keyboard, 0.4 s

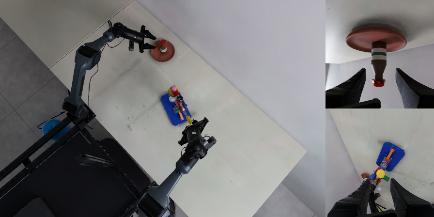R 130 1090 223, 1 82 58, -69 42 -59, 36. L -60 1250 744, 85 53 -3, 4 -1 100, 55. Camera 1337, 0 96 27, 100 0 0

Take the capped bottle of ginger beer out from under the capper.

L> a1 w3
